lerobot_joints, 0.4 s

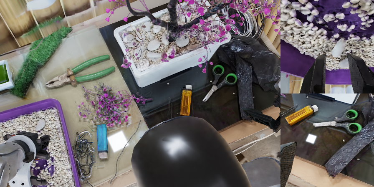R joints 25 -39 -71 -46 32 68 70, 165 -274 105, 75 34 -57, 39 -92 -3, 82. L joints -59 93 -54 -13 95 -48 13, 290 211 30, 44 -32 -84, 54 84 -4, 24. Camera -8 82 761, 39 -16 -90, -39 -92 0
{"right_j1.pos": 25.1, "right_j2.pos": -39.1, "right_j3.pos": -71.3, "right_j4.pos": -45.7, "right_j5.pos": 32.3, "right_j6.pos": 68.4, "right_j7.pos": 69.5, "right_grip.pos": 100, "left_j1.pos": -59.0, "left_j2.pos": 93.5, "left_j3.pos": -54.0, "left_j4.pos": -12.6, "left_j5.pos": 95.0, "left_j6.pos": -47.7, "left_j7.pos": 12.8, "left_grip.pos": 29}

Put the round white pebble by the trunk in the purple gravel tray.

{"right_j1.pos": 25.1, "right_j2.pos": -39.1, "right_j3.pos": -71.3, "right_j4.pos": -45.7, "right_j5.pos": 32.3, "right_j6.pos": 68.4, "right_j7.pos": 69.5, "right_grip.pos": 100, "left_j1.pos": -67.8, "left_j2.pos": 94.2, "left_j3.pos": -50.2, "left_j4.pos": -13.5, "left_j5.pos": 87.7, "left_j6.pos": -59.0, "left_j7.pos": 9.8, "left_grip.pos": 47}
